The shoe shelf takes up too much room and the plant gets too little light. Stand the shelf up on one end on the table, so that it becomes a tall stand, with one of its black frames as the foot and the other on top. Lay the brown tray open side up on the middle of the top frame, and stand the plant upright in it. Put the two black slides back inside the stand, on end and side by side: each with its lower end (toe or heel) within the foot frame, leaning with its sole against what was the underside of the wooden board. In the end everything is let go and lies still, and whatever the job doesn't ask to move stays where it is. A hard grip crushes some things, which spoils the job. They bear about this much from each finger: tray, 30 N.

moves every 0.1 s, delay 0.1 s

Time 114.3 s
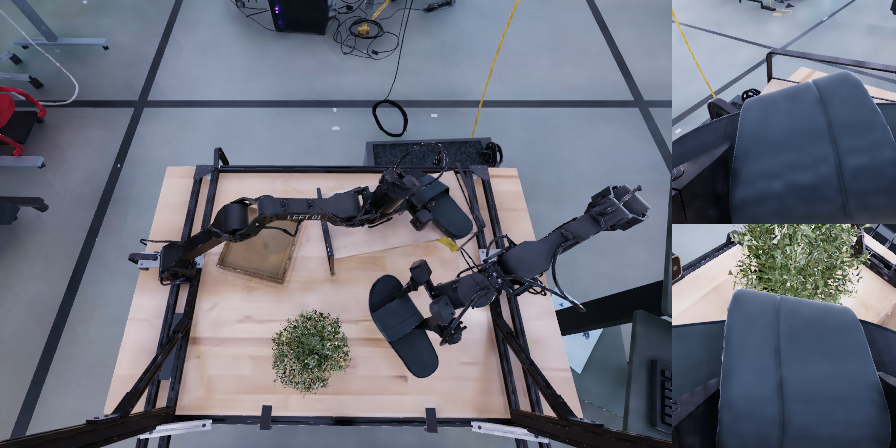C565 R532681278421559481454465582066 L556687359580535549552500415070

L500500500500500500460
L500500500500500500460
hold
L500486500500500498490
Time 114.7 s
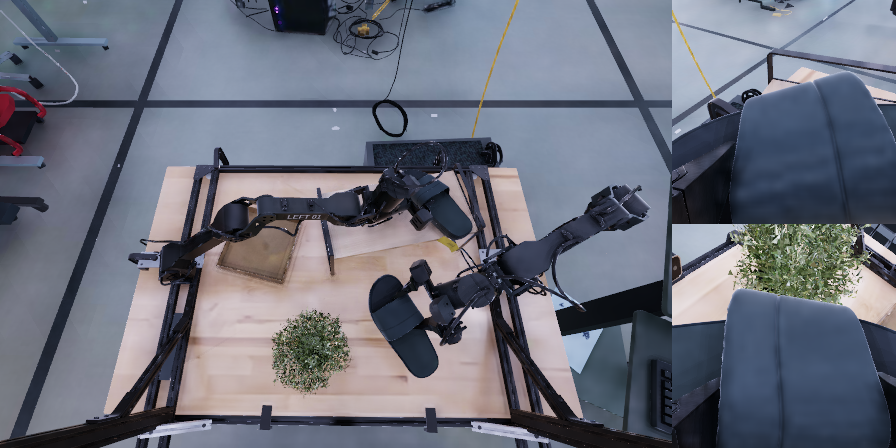C565 R532681278421559481454465582066 L556686359580535549552500415069

L499472500501500497490
L499464499501500496490
L499461500501500496490
L499477500
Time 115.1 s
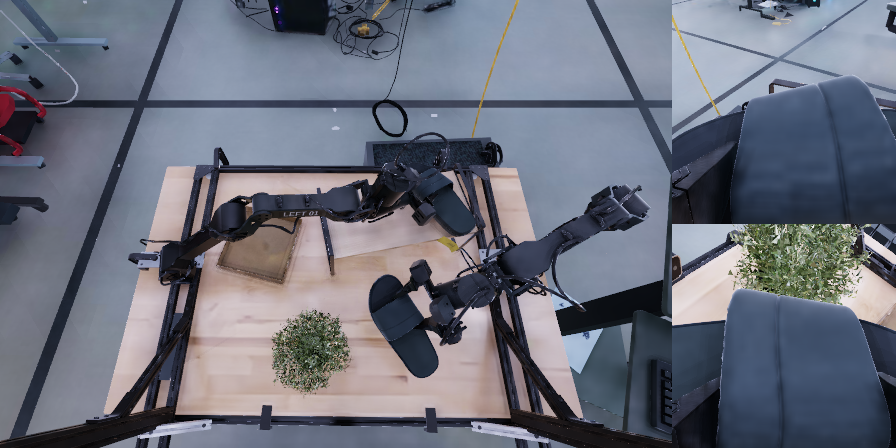C565 R532681278421559481454465582066 L556675359581531549552499415067

L500491500
hold
hold
hold
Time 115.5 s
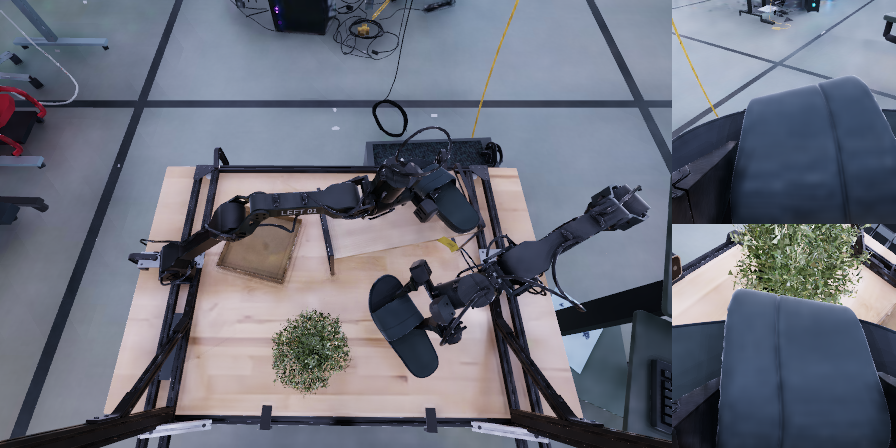C565 R532681278421559481454465582066 L556673359581531549552499415067

hold
L499499501
L495500505499498499490
L490500510498496499490
L485502515497495499490
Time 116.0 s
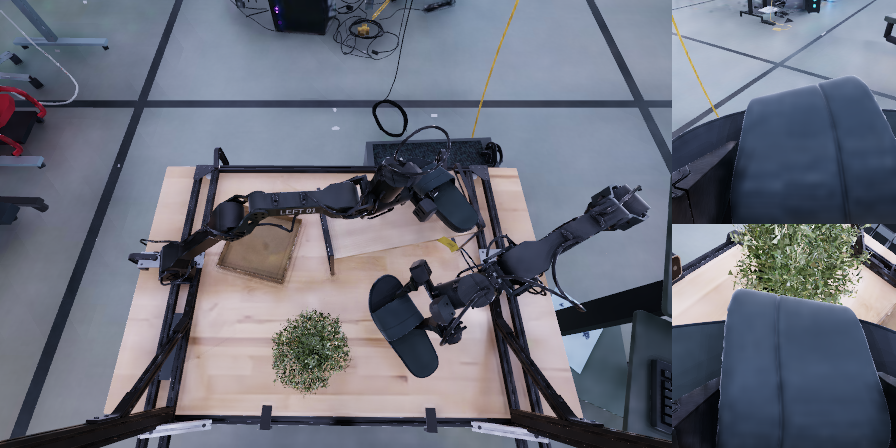C565 R532681278421559481454465582066 L555673360581531551554498416067

L480501519497493499490
L474502522497492499490
L469503525496491499490
L464505526496490498490
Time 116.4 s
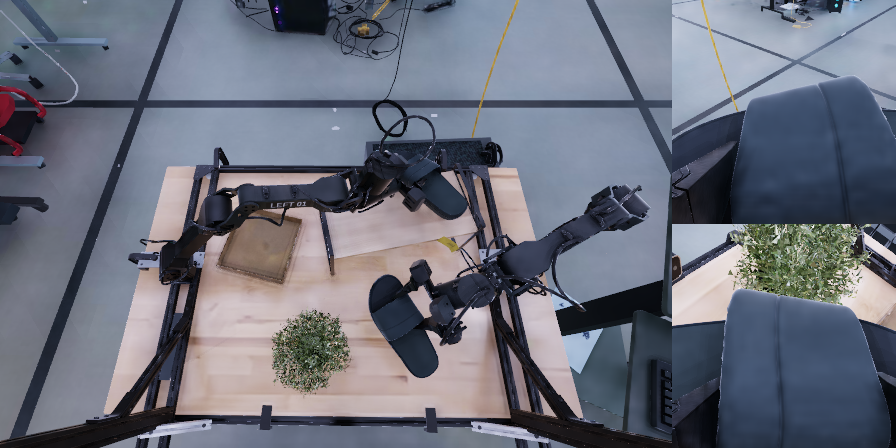C565 R532681278421559481454465582066 L545674369575532557562493422067

L459506526496488498490
L454508525496488498490
L450510524495488497490
L446511522495487497490
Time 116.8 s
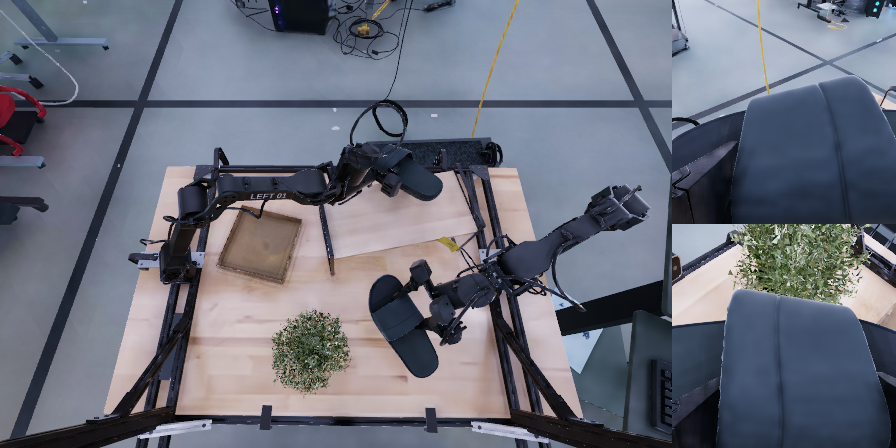C565 R532681278421559481454465582066 L527676379566533567574487434067

L443513521496486497490
L442513517496487497490
L441515514496488497490
L441516511497488497490
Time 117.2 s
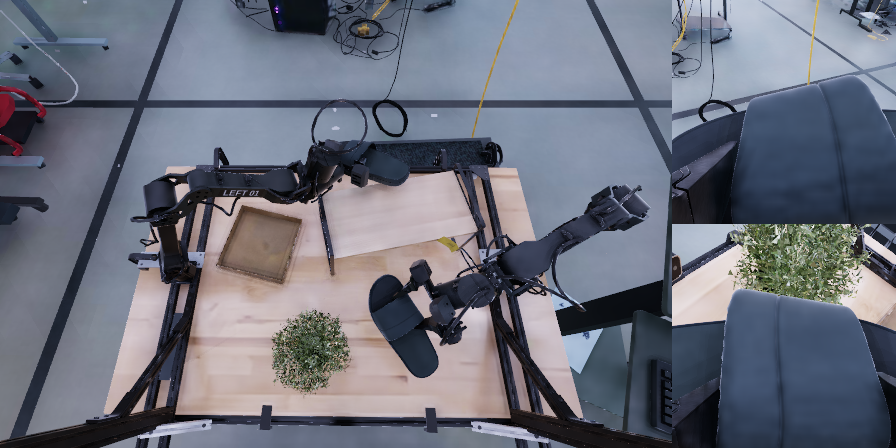C565 R532681278421559481454465582066 L503681386554535576584480449067

L443516508497488497490
L446515505498489497490
L450516503498490497490
L455514502498491497490
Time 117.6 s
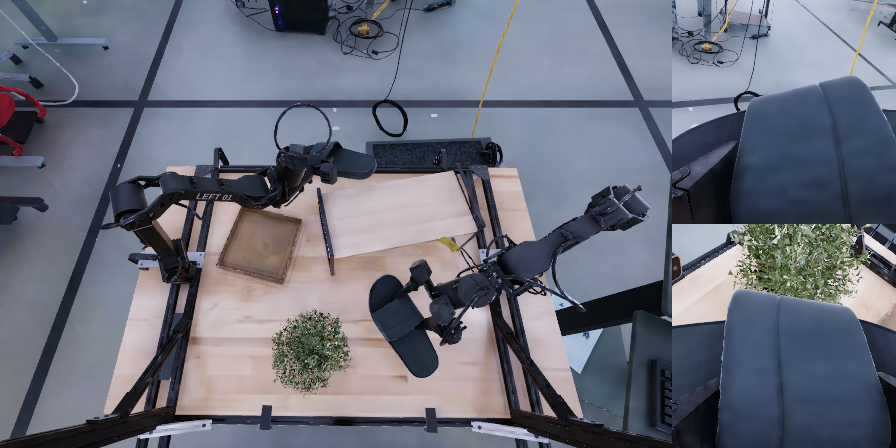C565 R532681278421559481454465582066 L481687388543535583590476463067

L462513501498492498490
L469510500499493498490
L477508499499495498490
L486504499
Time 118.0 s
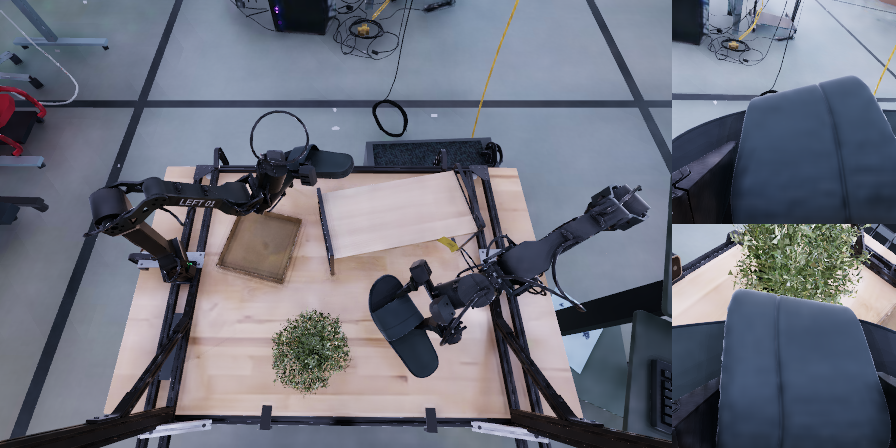C565 R532680278421559481454465582066 L468691388536536586592472473067

L495501500
hold
hold
hold
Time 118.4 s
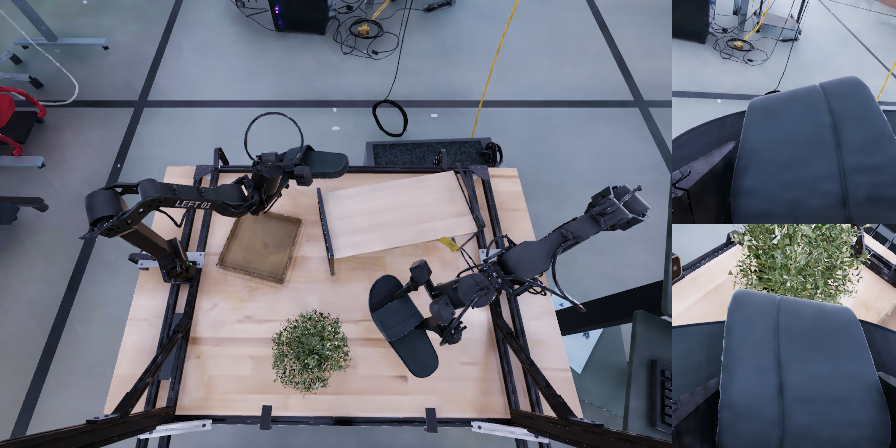C565 R532680278421559481454465582066 L467691388536536586592471474067

hold
L496508500500499502490
L484526499501497505490
L467547497501495509490
L454557494502493512490
L448554491501492513490
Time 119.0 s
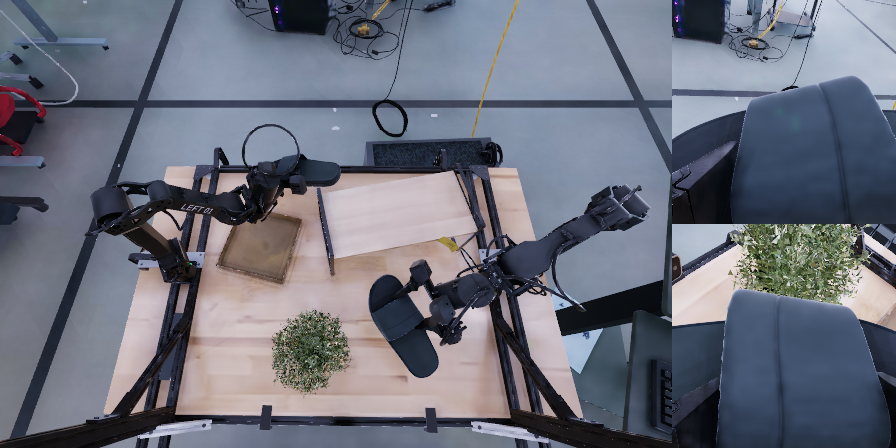C565 R532680278421559481454465582066 L456707387527538589596482479067

L451541489501493511490
L467525491501496507490
L485510497501498503490
L497502500
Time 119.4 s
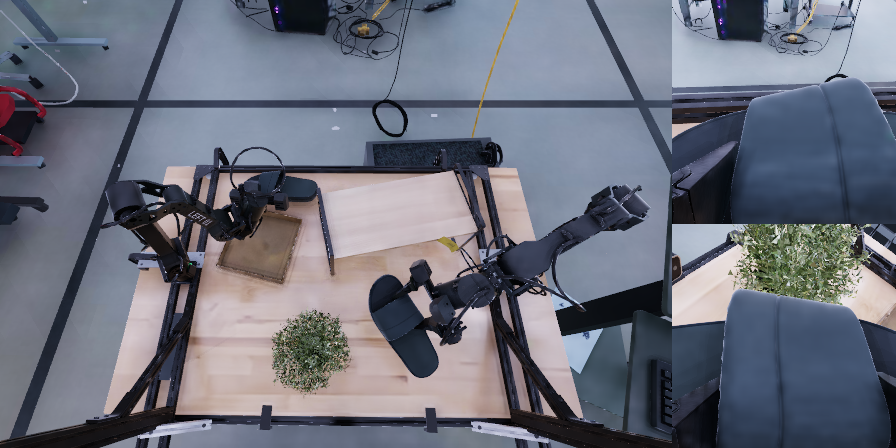C565 R532680278421559481454465582066 L442718384517539591599493485066

hold
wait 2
L500501500
L500503500
L500504500
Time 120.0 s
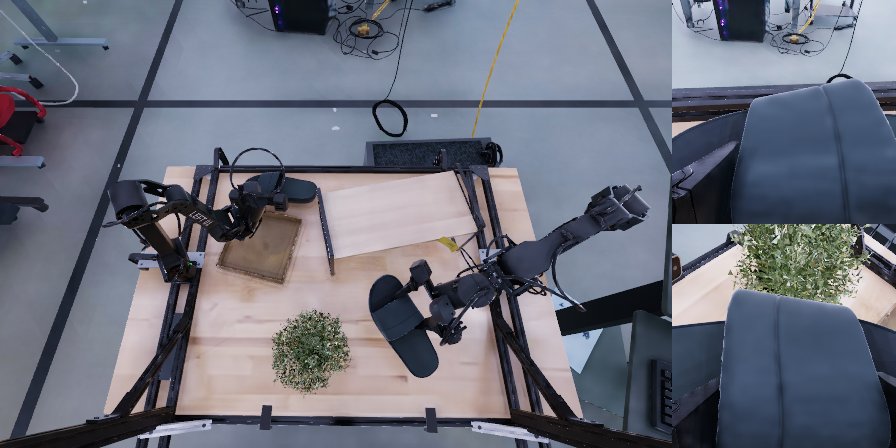C565 R532680278421559481454465582066 L442719384516539591599493485065

L500505500
L499505500
L499504500
L500503500
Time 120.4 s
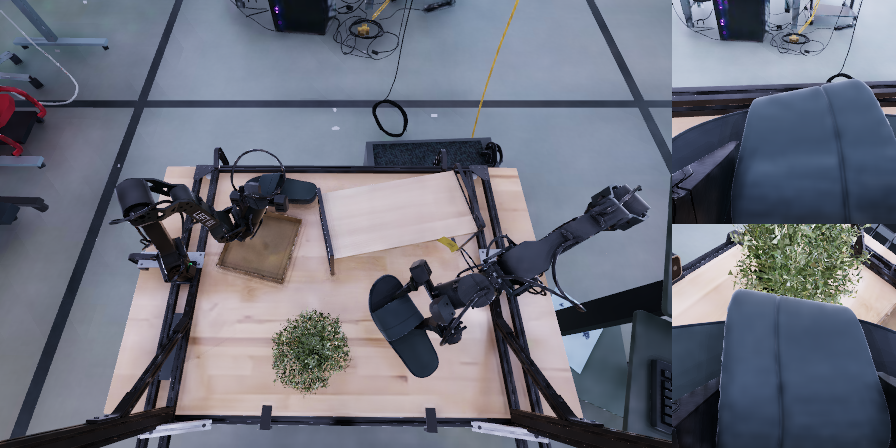C565 R532680278421559481454465582066 L442720384516539591599493485065

L500504500
L500505500
L499505500
L499504500
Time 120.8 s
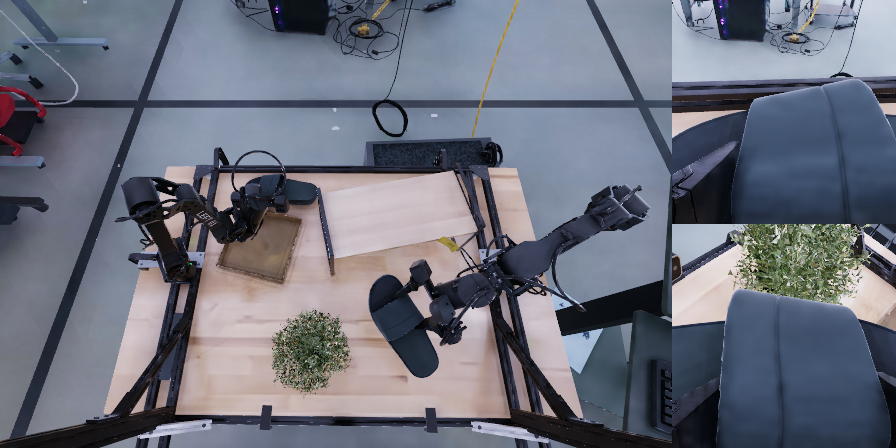C565 R532680278421559481454465582066 L442722384516539591599493485065

L500504499
L500503499
hold
hold
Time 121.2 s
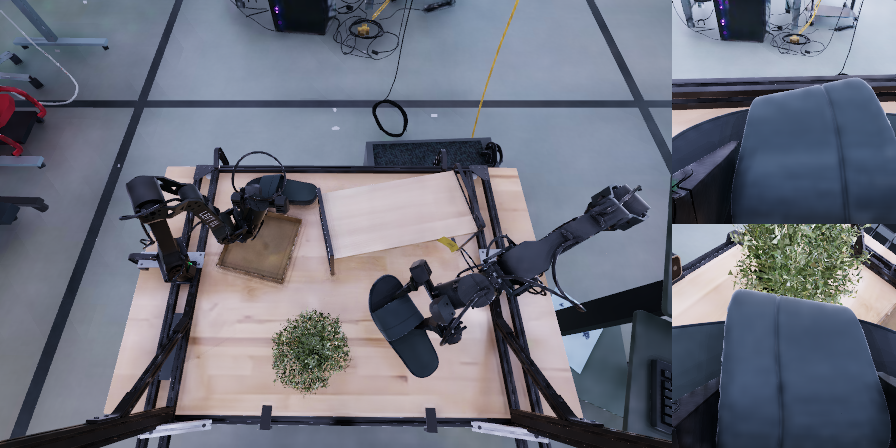C565 R532680278421559481454465582066 L442722384516538591599493485065

hold
L499501500499501500516
L499501500499501500516
L500500500500500500514
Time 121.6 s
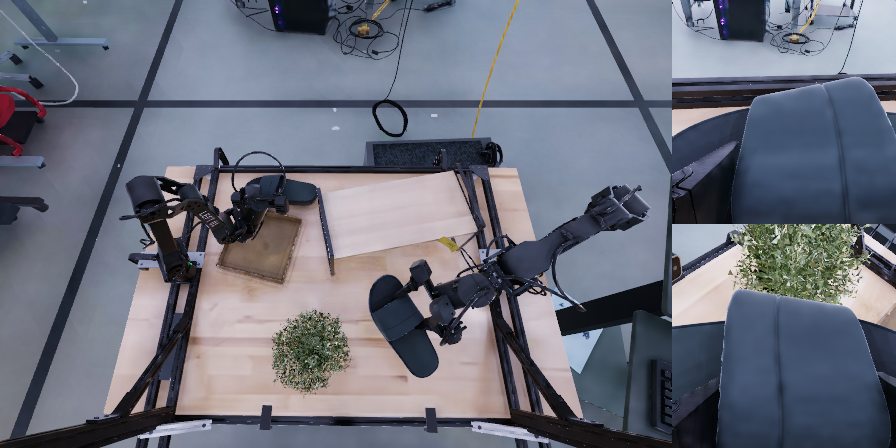C565 R532680278421559481454465582066 L442723384517539590598492485078

hold
hold
hold
hold
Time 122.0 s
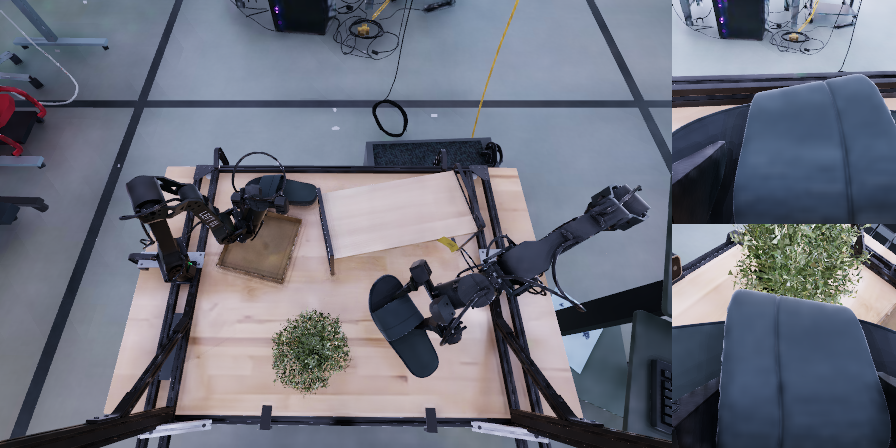C565 R532680278421559481454465582066 L442723384517539591599493485080

L499498494
L498495489
L497494487
L497494487
L497494488
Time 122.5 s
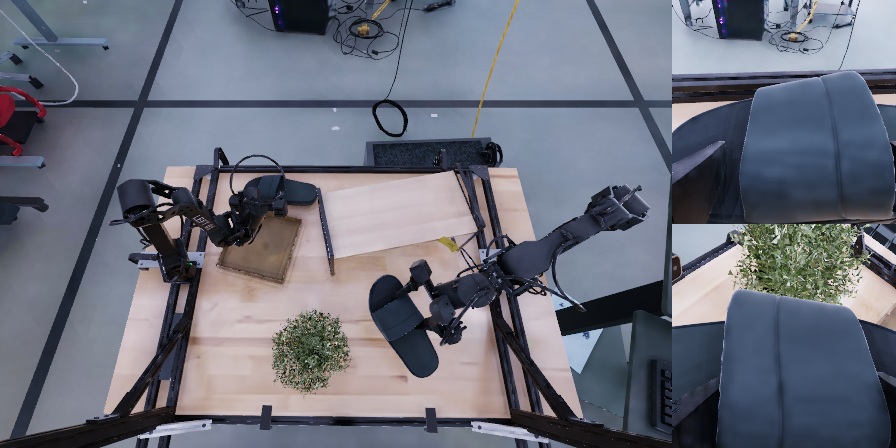C565 R532681278421559481454465582066 L441721379517539591599493485080

L500489481500504501500
L502485475500507501500
L509485479500512502500
L515486486500516503500
